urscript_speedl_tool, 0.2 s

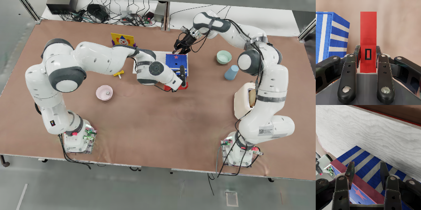R 151 1027 855, -61 72 -34, 77 64 -1, 40. L 139 992 583, 39 88 28, 9 27 -96, 24. Camera 1190, 2 92 40, 100 -2 0

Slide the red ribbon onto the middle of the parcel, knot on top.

speedl(in_tool([0.000, 0.000, 0.000, 0.00, 0.00, 0.00]), a=5) # right
rq_move(136) # right
speedl(in_tool([0.000, 0.000, 0.000, 0.00, 0.00, 0.00]), a=5) # left
rq_move(255) # left
